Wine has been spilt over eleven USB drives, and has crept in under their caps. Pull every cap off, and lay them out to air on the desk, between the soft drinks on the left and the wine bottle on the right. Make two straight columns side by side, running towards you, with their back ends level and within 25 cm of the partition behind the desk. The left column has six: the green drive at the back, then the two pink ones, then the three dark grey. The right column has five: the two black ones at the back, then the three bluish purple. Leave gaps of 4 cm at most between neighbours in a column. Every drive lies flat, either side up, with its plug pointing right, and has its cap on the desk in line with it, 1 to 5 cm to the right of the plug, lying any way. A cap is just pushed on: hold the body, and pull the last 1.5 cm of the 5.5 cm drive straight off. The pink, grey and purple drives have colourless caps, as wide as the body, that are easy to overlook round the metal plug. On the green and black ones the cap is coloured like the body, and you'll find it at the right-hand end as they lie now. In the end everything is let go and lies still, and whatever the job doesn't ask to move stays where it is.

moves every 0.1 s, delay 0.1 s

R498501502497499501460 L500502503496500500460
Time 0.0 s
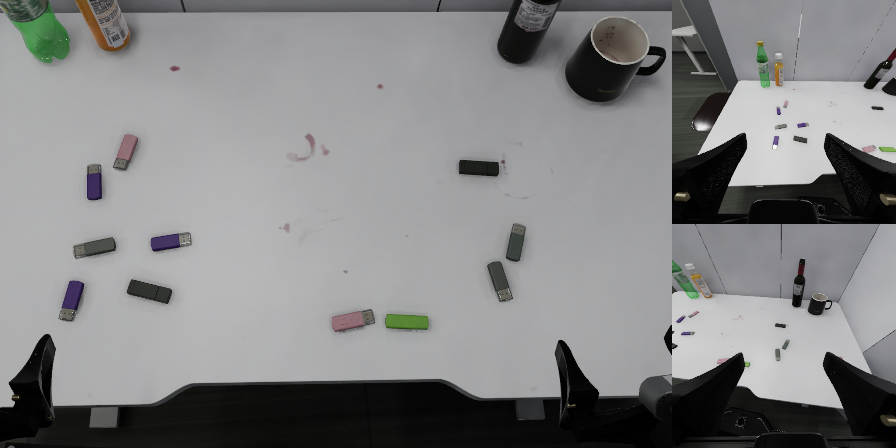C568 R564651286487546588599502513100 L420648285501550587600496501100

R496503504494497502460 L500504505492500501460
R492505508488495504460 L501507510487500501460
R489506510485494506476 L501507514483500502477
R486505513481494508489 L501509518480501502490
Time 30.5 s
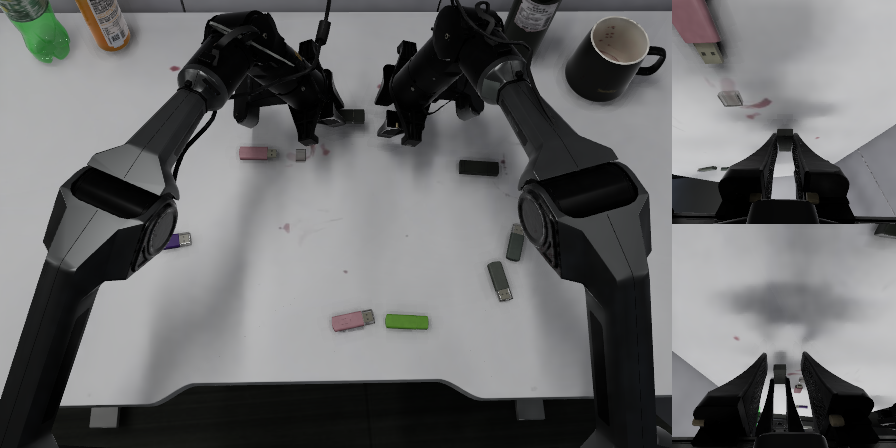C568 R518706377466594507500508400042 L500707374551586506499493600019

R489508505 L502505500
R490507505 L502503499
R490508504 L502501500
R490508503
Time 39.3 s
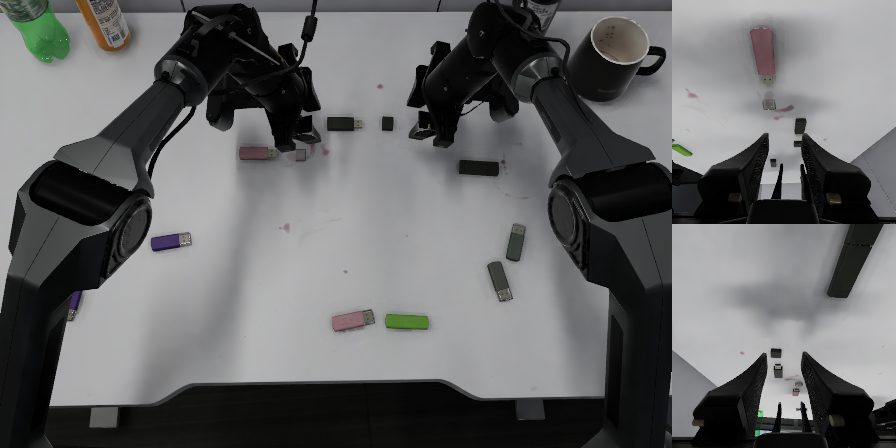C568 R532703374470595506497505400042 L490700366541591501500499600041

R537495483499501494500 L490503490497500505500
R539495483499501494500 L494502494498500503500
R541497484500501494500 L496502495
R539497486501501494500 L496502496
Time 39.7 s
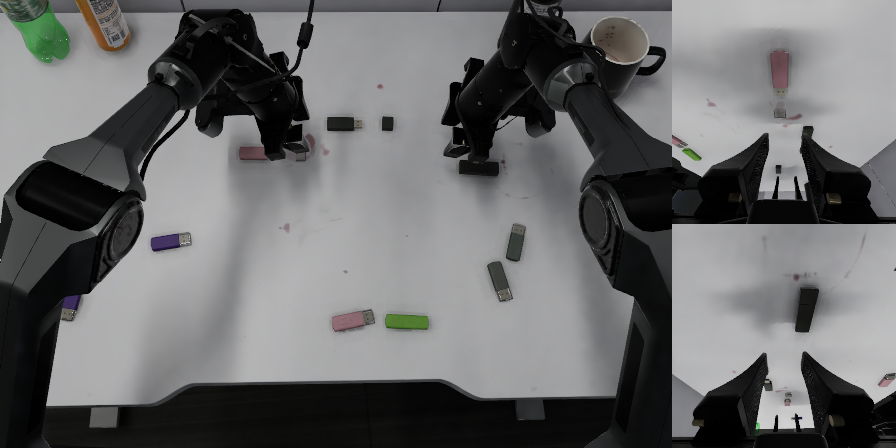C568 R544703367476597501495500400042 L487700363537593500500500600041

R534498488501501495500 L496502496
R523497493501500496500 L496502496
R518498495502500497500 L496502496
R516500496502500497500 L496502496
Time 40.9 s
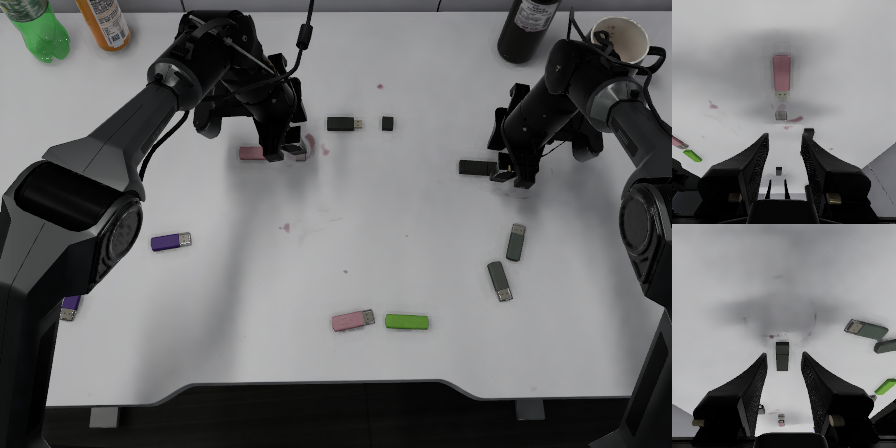C568 R559707360482598500493499400042 L486700363536593499500501600041

R502504502
R502503501
R502501501
hold
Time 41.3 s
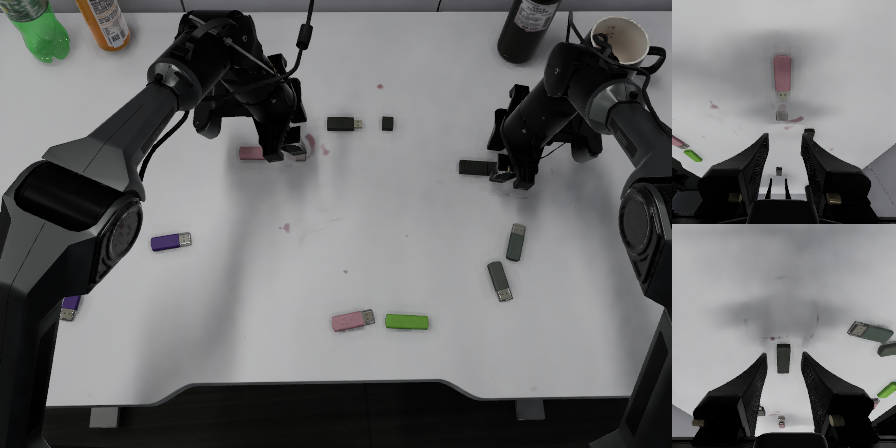C568 R559708360482598501493499400042 L486700362536593499500501600041

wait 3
R503503501
R505505501
R505508500
R503510500
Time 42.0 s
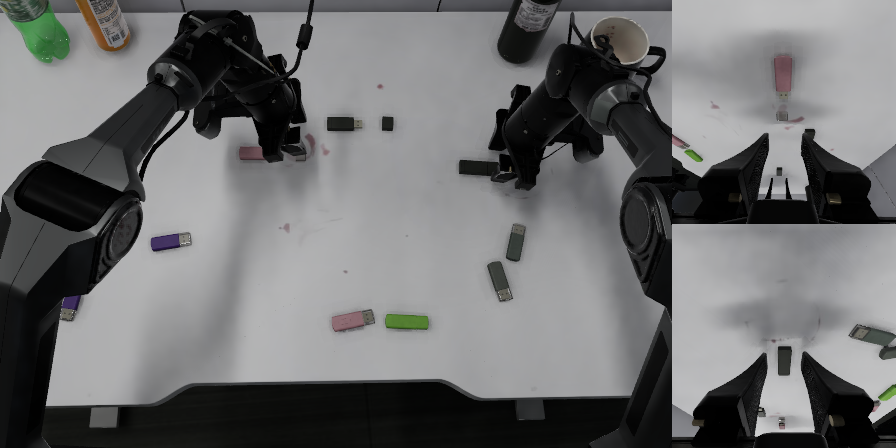C568 R560708360483598501493500400042 L486700362536593499500502600041

R501508500
R500507500
R500507500
R500508500
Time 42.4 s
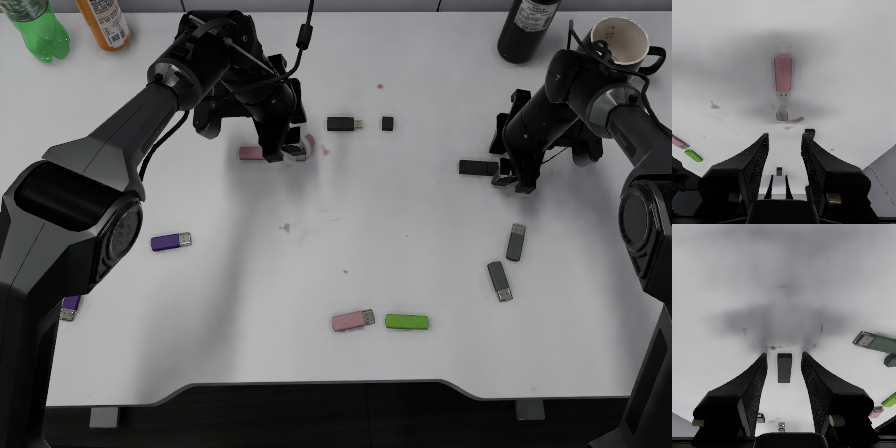C568 R560711360483599501493500400042 L486700362536593499500502600041

R500508500
R500506500500501500491
R500505500500501500491
R500503499500501500487
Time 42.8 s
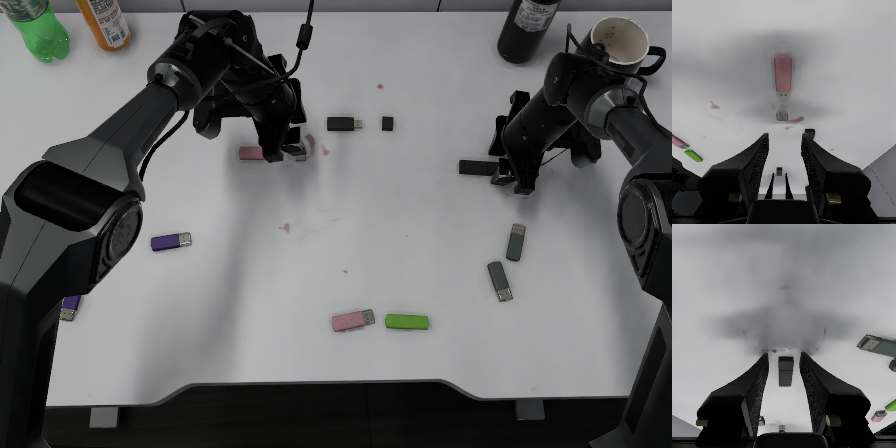C568 R560712361483599502493501400036 L486700362536593499500502600041

R499502498499501500491
R499502498499501500480
R499502498499501500484
R499502497499501500492
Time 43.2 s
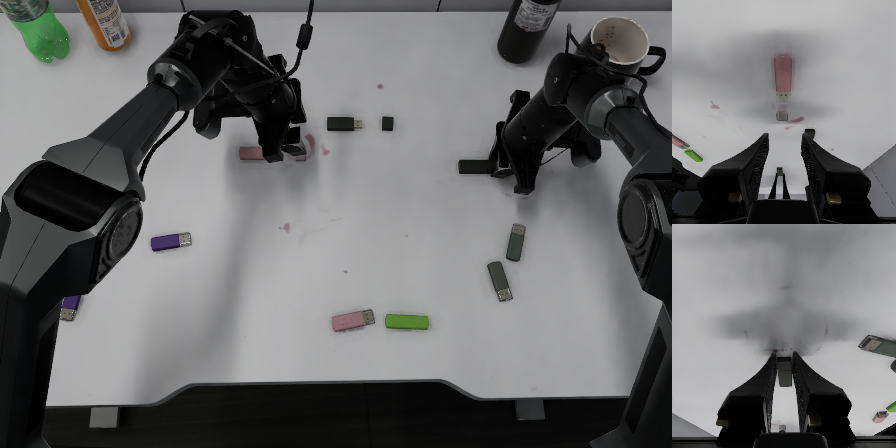C568 R560712361483599503493502400018 L486700362536593499500502600041

R499502497499501500492
R499502497499500500492
R499502497
R499502497
R499502497
R499502497
R500502498
R499502498
R499502498
R500502498
R500502498
R500502498
R500502498
R499502498
R499501498
R500501498
R500489498
R500476499
R491469500
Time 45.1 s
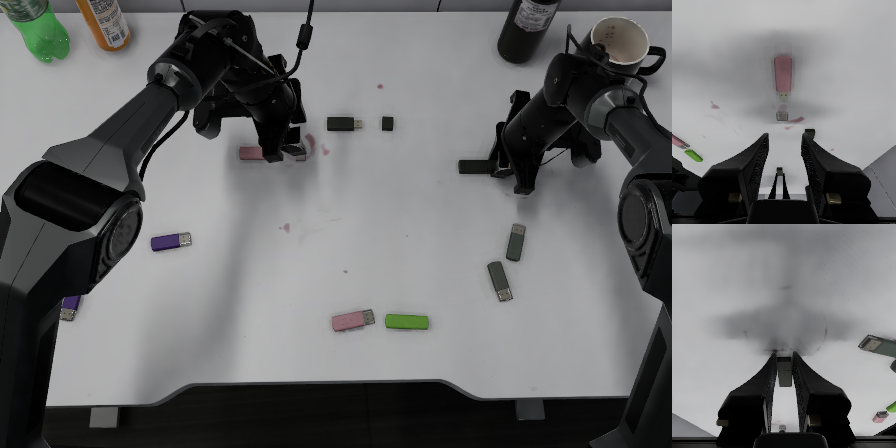C568 R560712360483599502493501400018 L486700362536593499500502600041

R482463504500499500490
R470468509
R459475511502498500490
R464482509502498500490
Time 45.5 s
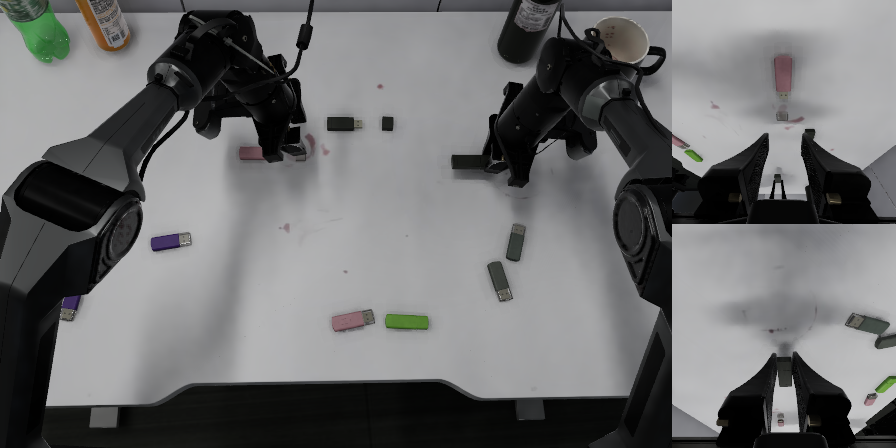C568 R555705360483599499494498400018 L486700362536593499500502600041

R463487509
R461491508502498500490
R460492509
R457491509
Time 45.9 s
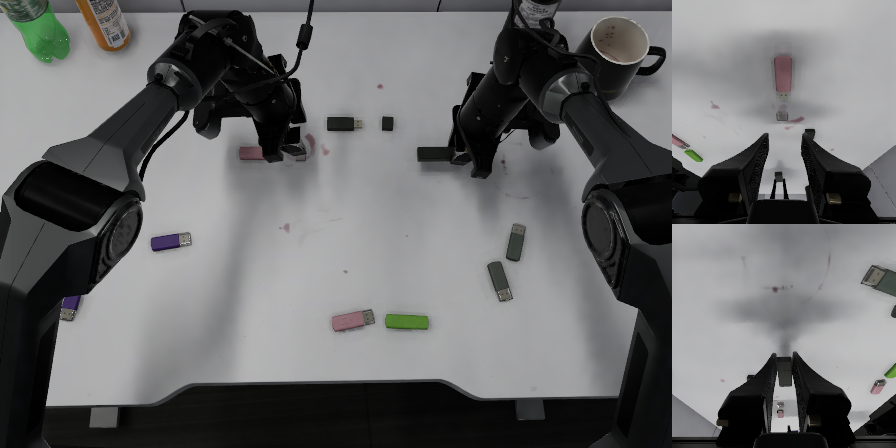C568 R543704362484599500496499400018 L486700362536593499500502600041

R456490509503499501490
R458490509
R457492508503499501490
R455493508503500501490
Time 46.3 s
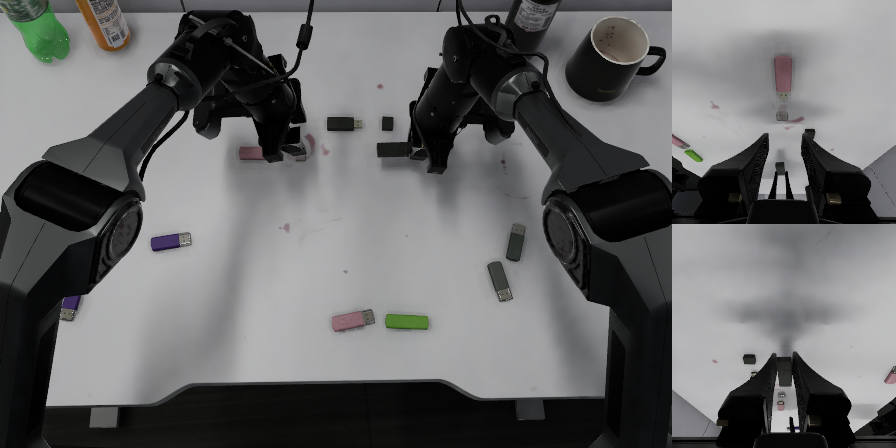C568 R529704364483599501497500400018 L486700362536593499500502600041

R461493507503500501490
R466498507
R470504507
R480509506 L509510500
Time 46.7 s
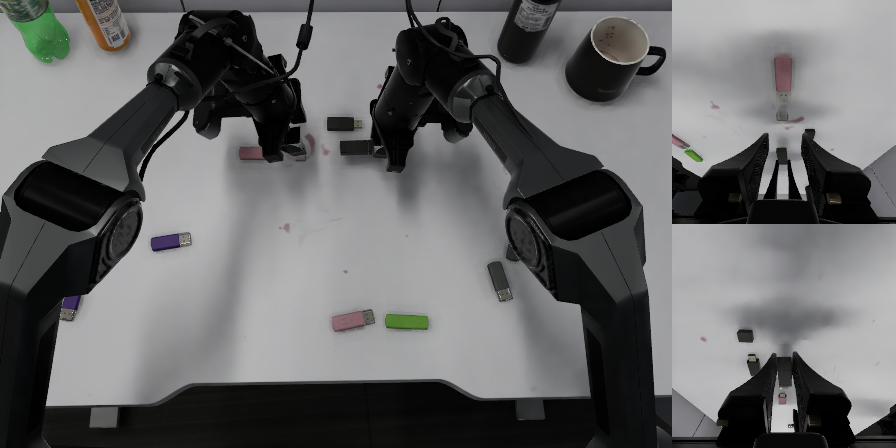C568 R517705365483598502498501400018 L486700362536593499500502600041

R488510504500500500490 L517518500
R494507505 L522522500
R496504507 L523520501
R496498507503500501490 L517512504
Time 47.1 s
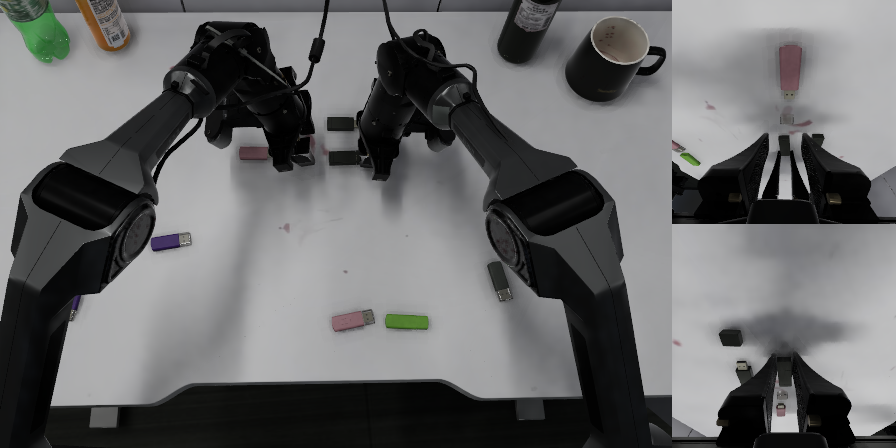C568 R514712364484599499498498400018 L490706360535594496500505600041

R496495507503499502490 L515507506
R496495507503499502490 L514504506
R496495507503500501490 L515504506
R495495507503500501490 L514504504
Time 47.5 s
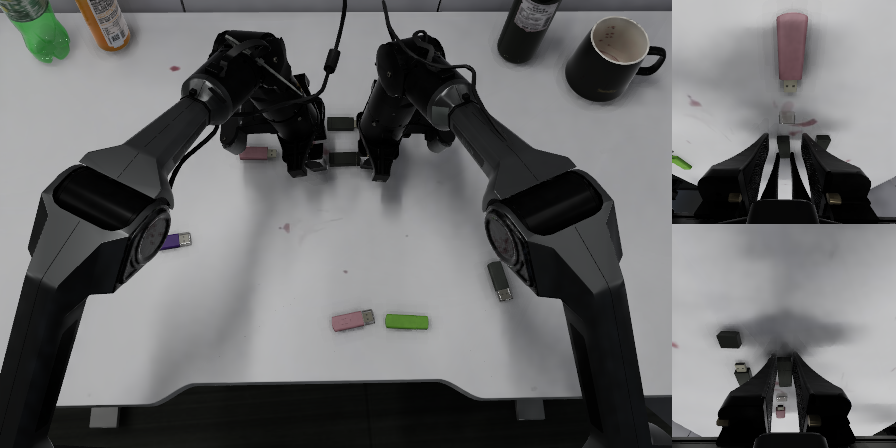C568 R514712364484599498498498400018 L494709361535594496500504600041

R496495507503500501490 L513504504
R496495507503500501490 L512504504
R496495507503500501490 L512504504
R496495507503499502490 L511503503
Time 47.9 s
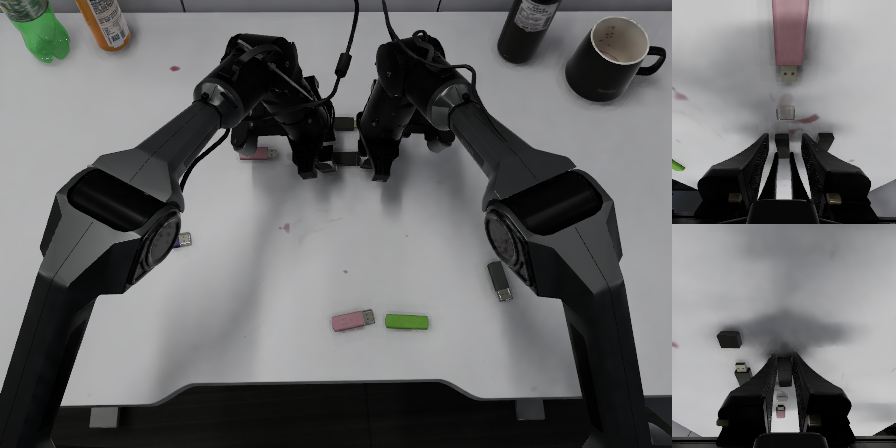C568 R514712364484599499498498400018 L497711361535594497500504600041

R496495507503499502490 L509501503
R496495507 L506500503
R496495506 L505499503
R496495506 L504499503
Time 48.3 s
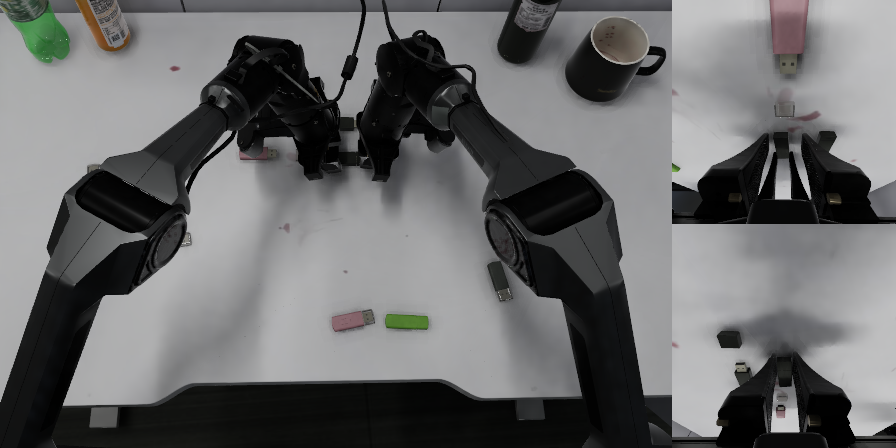C568 R514712364484599499498498400018 L498711361535594497500503600041

R496495506 L504500503
R496495505 L504499503
R496495505 L504499503
R497495504 L504499503
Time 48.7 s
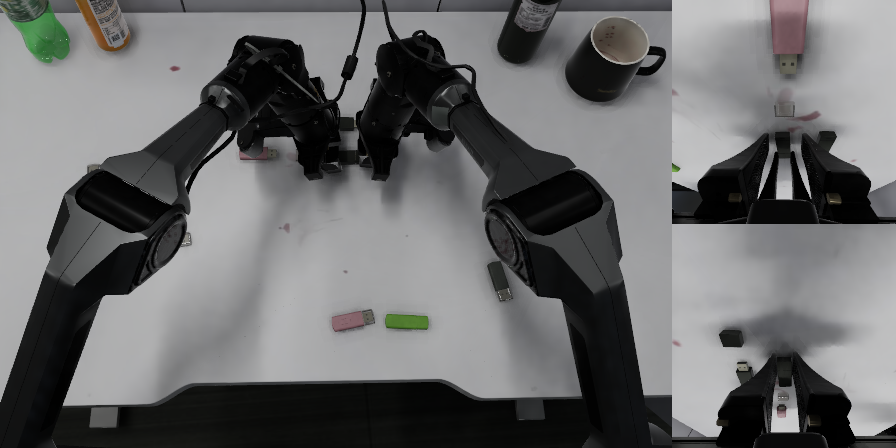C568 R514712365484599500498499400018 L498711361535594497499503600041

R497496504 L504499503
R497496504 L504499503
R497495504 L504500503
R497496504 L504500503
R497496504 L504500503
R498495504 L504500503
R498495504 L504500503
R498496504 L504499503
R497496504 L504499503
R497496504 L505498502501499499487
R497495504 L507497501501499499487
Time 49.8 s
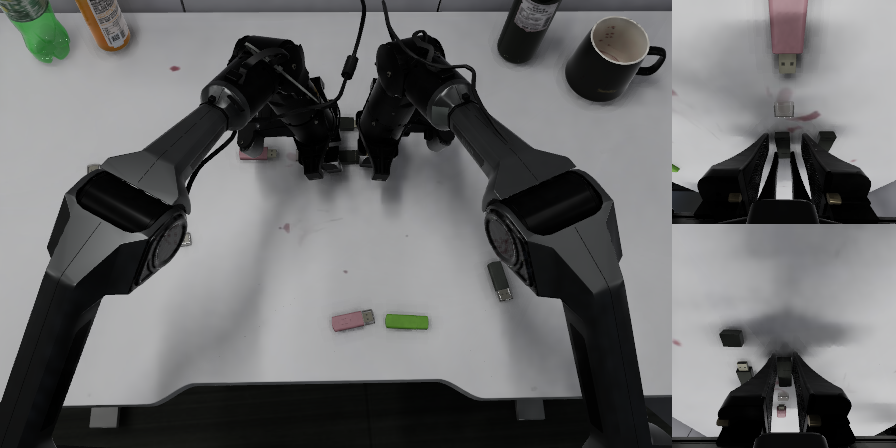C568 R514712365484599500498499400018 L498711361535594497499503600038

R497495504 L507498501501500499474
R498496504 L506498502502500499480
R498496504 L505498502502500499491
R498495504 L505498502502500499491
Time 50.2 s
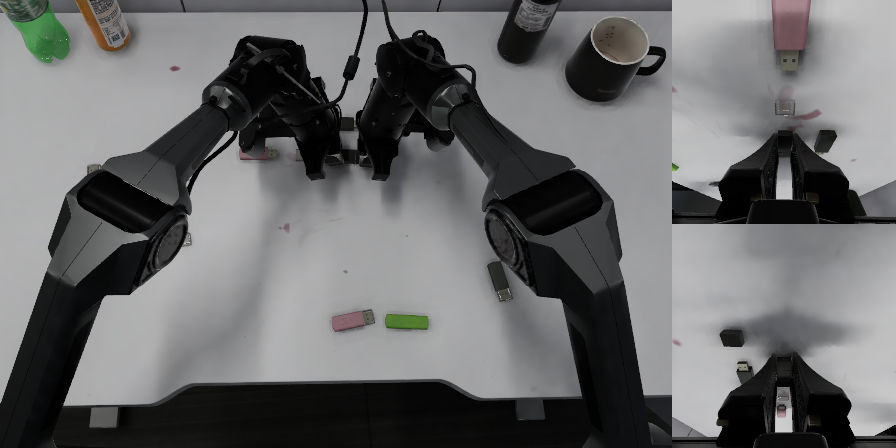C568 R514712365484599500498499400018 L499711361535594497499503600018

R497496504 L505499501501500499491
R500496504 L505498501
R503495504 L505499501
R505496503 L505498501
R508496503 L505498502
R511496503 L505498502
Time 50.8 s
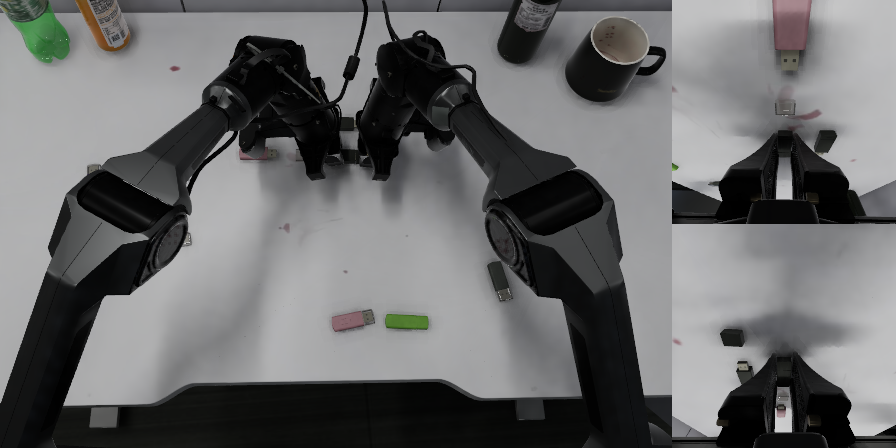C568 R514712365484599500499500400018 L499711361535594497498504600018

R515496503 L505498502
R519497503 L504499502
R521498504 L502499503
R518499505 L501499503
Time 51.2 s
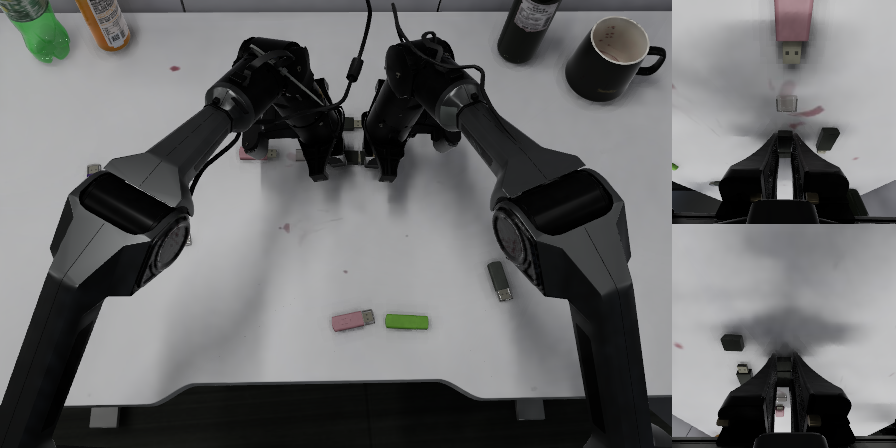C568 R516712364482598500500500400018 L500711361535594497499503600018

R516499505 L499500504
R513500503 L498501504
R512500502 L497501504
R511502502 L497503503
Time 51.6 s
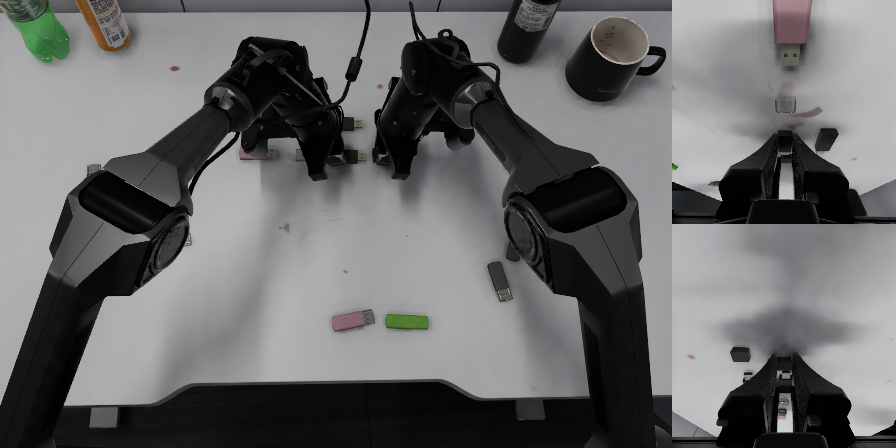C568 R520712365482598501499501400018 L499711361535594498499503600018

R510505501 L498505502
R509502501 L498503502
R508500500 L499501502
R507501500 L499501502
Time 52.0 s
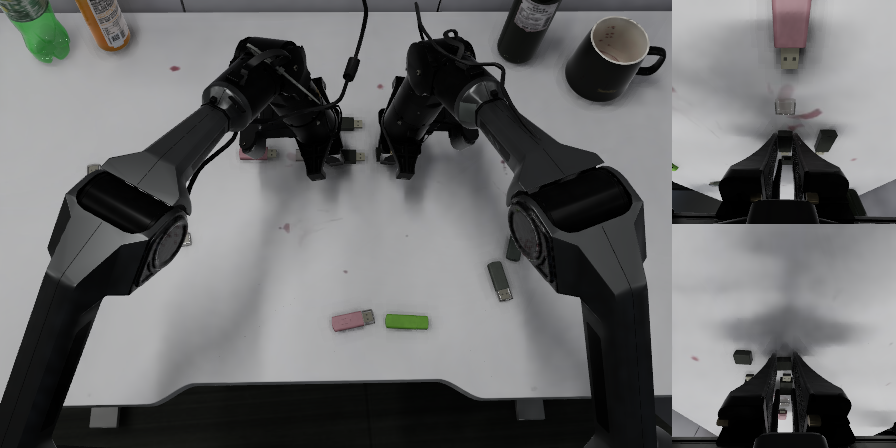C568 R521712366482598502500502400018 L499711361535593498499503600018

R506501500 L499501502
R506501500 L499501502
R506501500 L499501503
R506501500 L499501503
R506501500 L499501502
R505501500 L499501503
R503501500 L499501503
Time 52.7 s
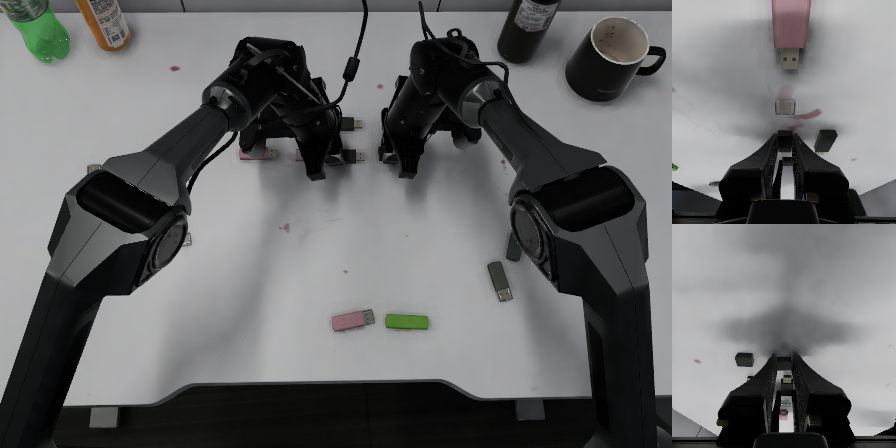C568 R522712366482598502499501400018 L499711361535593498499503600018

L499501502
L499501503
L499501503
L499501502
L499501502
R500500499500500499520 L499501502501500500518
R500500500500500499520 L499501502501500500518
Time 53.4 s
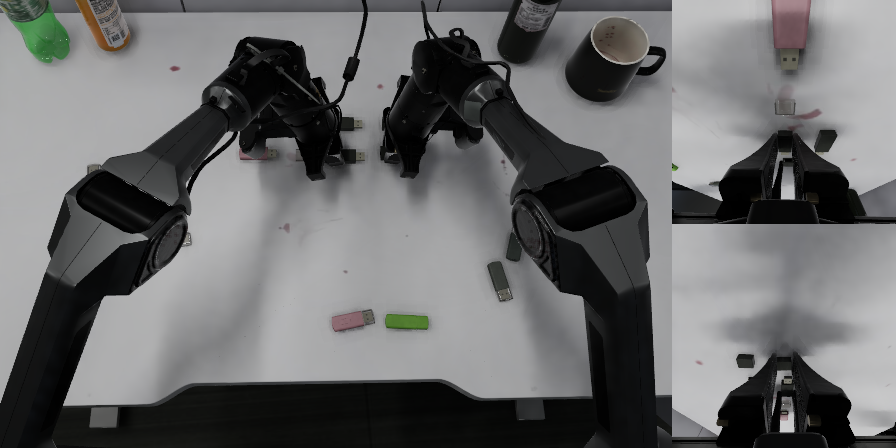C568 R522712366482598502498501400020 L499711361535594498499503600021

R500500500500500499513 L499501502501500500512
L500500503
L500500503
L500500503
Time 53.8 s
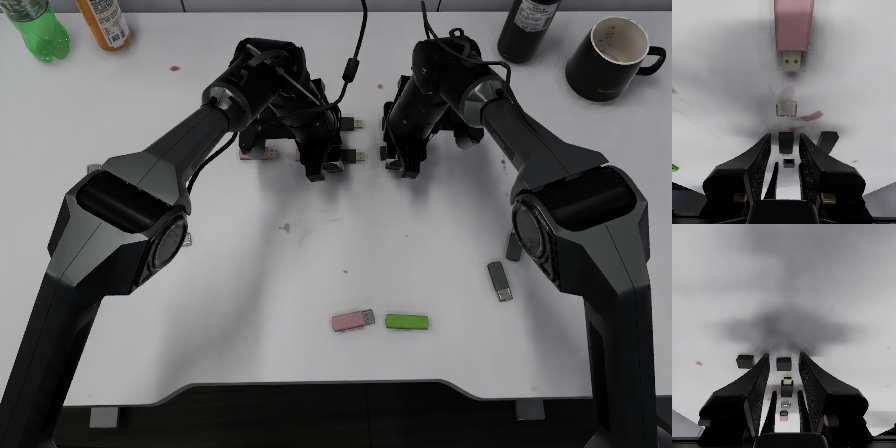C568 R523712366482598502499501400036 L499712361535594497499504600036

L500500503
R502488500500500500507 L498487503
R504475500500500500507 L495474503
R505469488500500503500 L489468501502503500506
R504463478500500506500 L485465498503506501506
R501469470502501508500 L478475492504512503500
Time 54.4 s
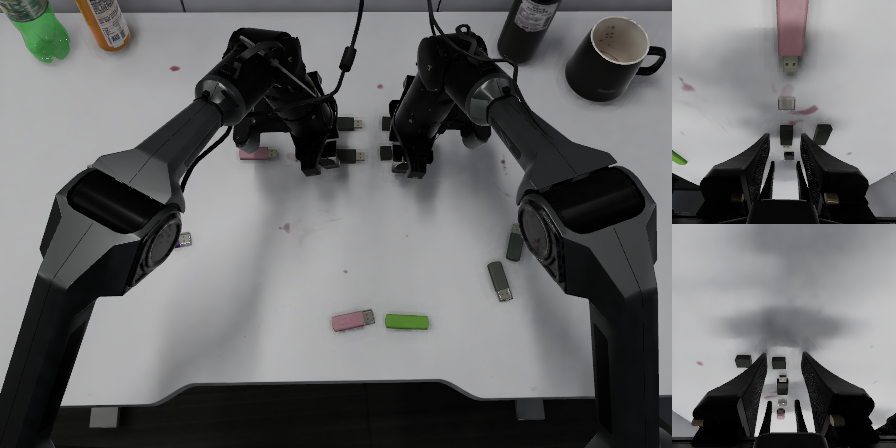C568 R525708363483599499499499400042 L497706361535594497500503600040

R497480467502501510500 L473487486503517505500
R495487479503501508500 L468495482503521507500
R494489493503500506500 L466498481502523507500
R494489502504500504500 L464498480502524507500
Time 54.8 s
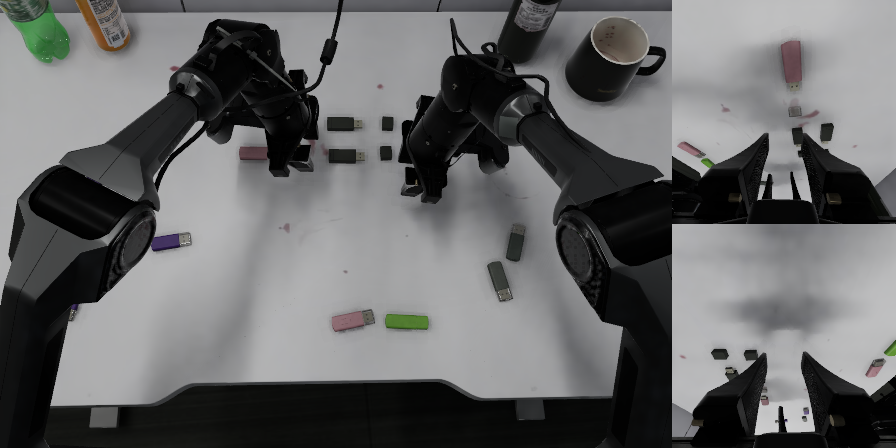C568 R527704353478598498498497400042 L488702356529596494517501599041

R495490504504500504500 L464497480502525506500
R495490503503501503500 L463497480502525505500
R495490503503501503500 L464498480502525504500
R494490503502501503500 L463498480502525504500
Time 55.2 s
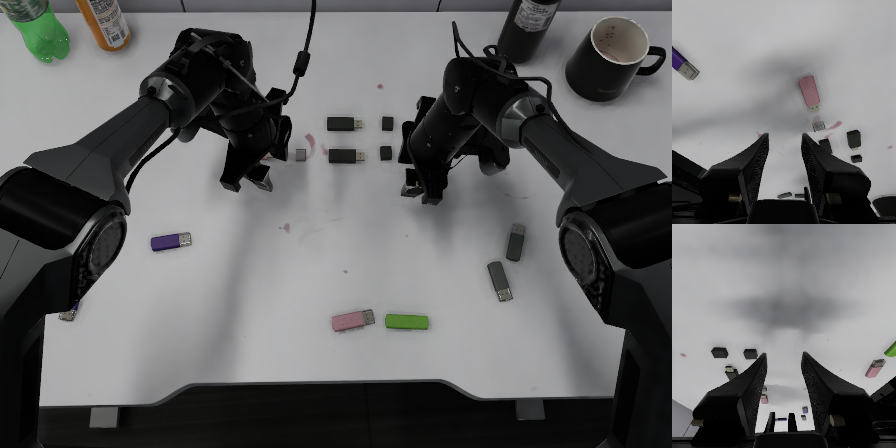C568 R527704353477597499499498400042 L475701349520597487542503591041

R494490503502501503500 L464498481502526504500
R494490503502501503500 L464498482501526503500
R494490504502501503500 L464499482501526502500
R494490504503501503500 L463499481500525501500
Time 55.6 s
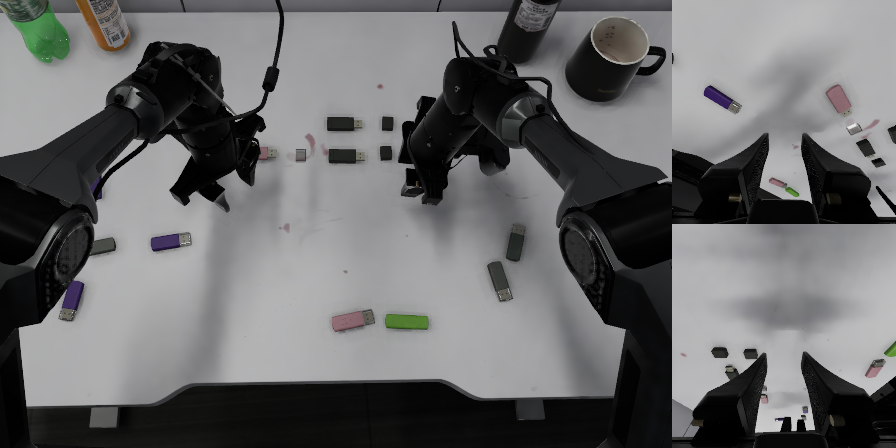C568 R527704353477597499499498400042 L463701342512598482565506575041

R495491503503500503500 L462499480500525501500
R496491504503500502500 L462499481500525501500
R496492503 L462499482500526500500
R496493502 L475499490501518500500
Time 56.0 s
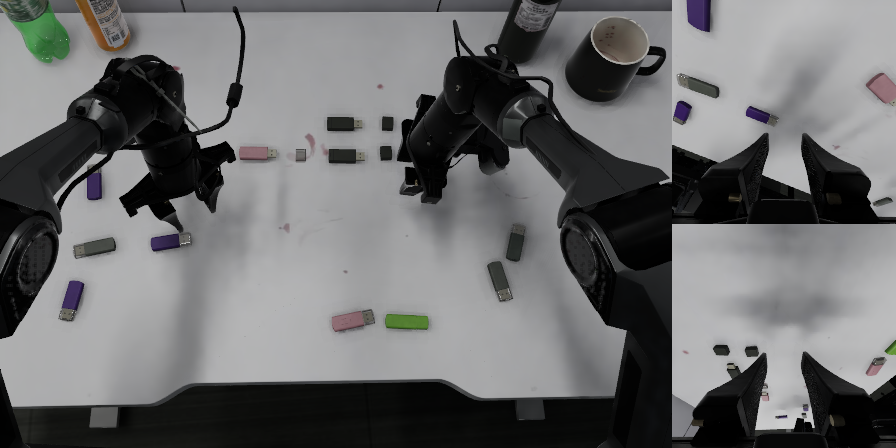C568 R526703353476597499499499400042 L450701335505597477583509555041

R496493502 L475500489500517499500
R496493502 L471500487500519499500
R496493502 L477499489500516499500
R496493502 L474500488499517499500
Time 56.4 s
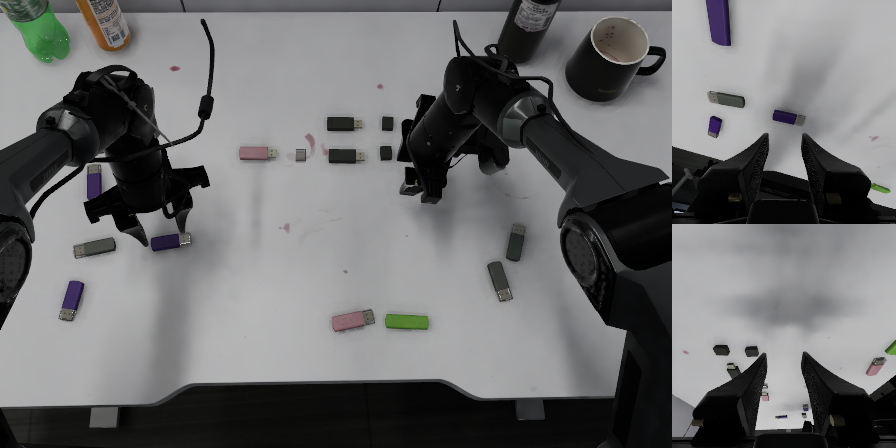C568 R526703353476597500499499400042 L441701329500596473592510537041

R497494502 L470500486499518498500
R497495502 L475500489499516498500
R497495502 L472500488499517497500
R497495501 L469500485498518497500
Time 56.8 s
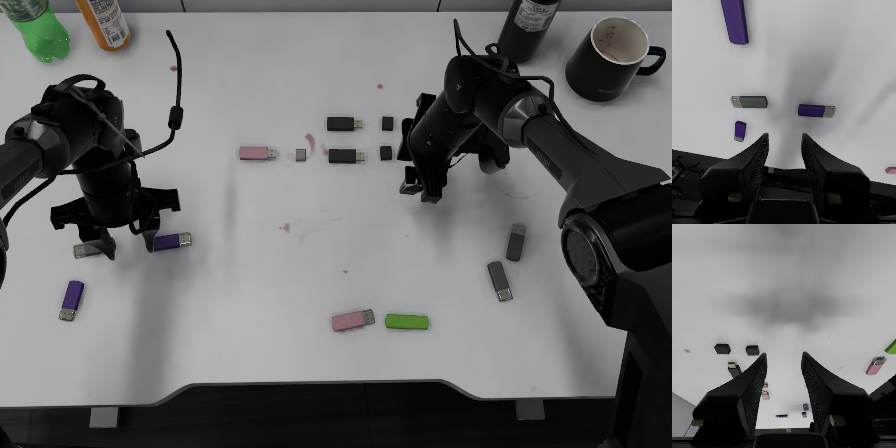C568 R526703353476597500498499400042 L433701324497595470598509520041

R497495501 L472500487498516497500
R497496501 L472501486498516497500
R497497501 L473502487498515497500
R497498501 L474502487498514497500
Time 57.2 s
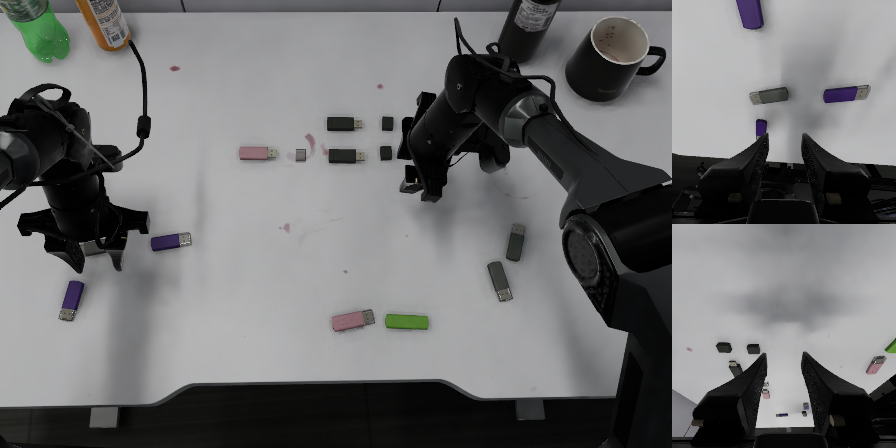C568 R526702353476597500498500400042 L424701319495594467600507503041

R498498501 L482501493500510497500
R498498501 L486503495501508497500
R498498501 L488506496501507498500
R498498501 L488507496500507498500
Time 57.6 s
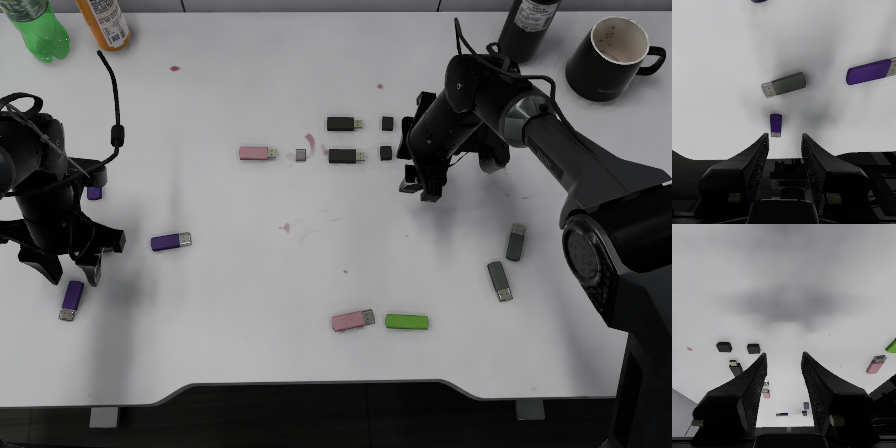C568 R526702353476597501498500400042 L418702315494593465600503493041

R499498501 L489506497500506498500
L493507499501504499500
L496509501501503499500
L498511502
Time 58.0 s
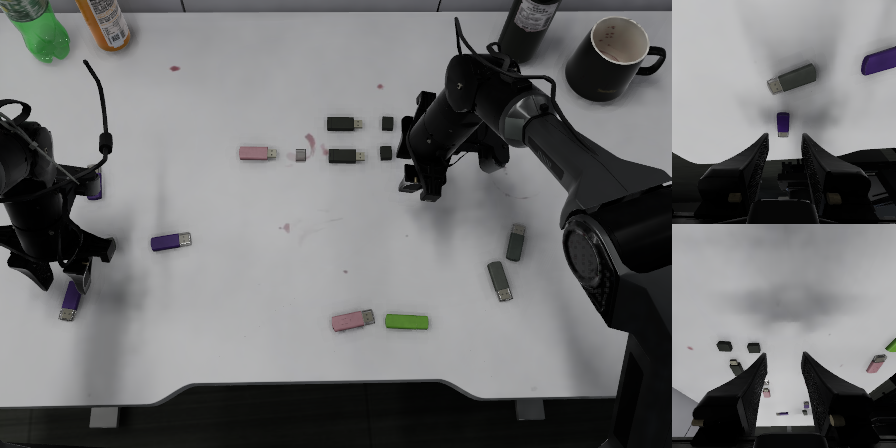C568 R526702353475597501498500400042 L415704314494593465599502488041

L499512502
L499512501
L499509501
L499506501
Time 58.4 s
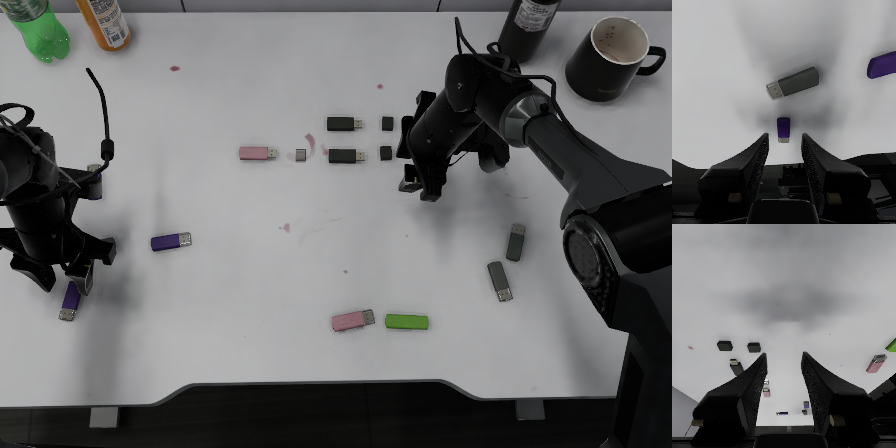C568 R526702353475597501498500400042 L415706314494594465599502488041

L500504501
L499504501
L500503500
L500502500
